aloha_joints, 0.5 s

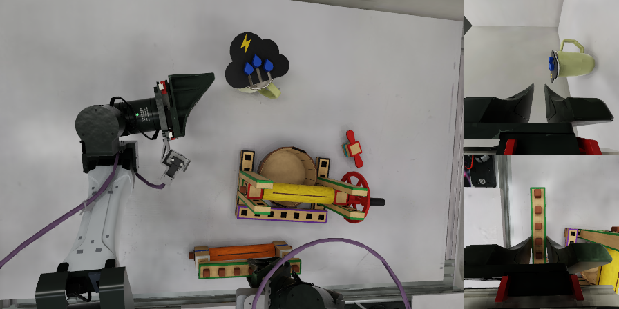R joints 57 93 61 -18 -22 -26, 173 58 102, -1 70 -72, 100 2 1, 31. L joints 1 133 81 60 81 83, 543 168 166, 21 -98 0, 1 0 -100, 22. Camera 449 208 702, -5 -17 -98, 4 -99 16
[0.026, 2.318, 1.417, 1.044, 1.409, 1.453, 0.25, 1.003, 1.616, 1.062, -0.320, -0.386, -0.455, 0.36]

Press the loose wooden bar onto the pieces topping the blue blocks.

[0.026, 2.318, 1.417, 1.044, 1.409, 1.453, 0.25, 0.984, 1.653, 1.100, -0.327, -0.419, -0.485, 0.22]
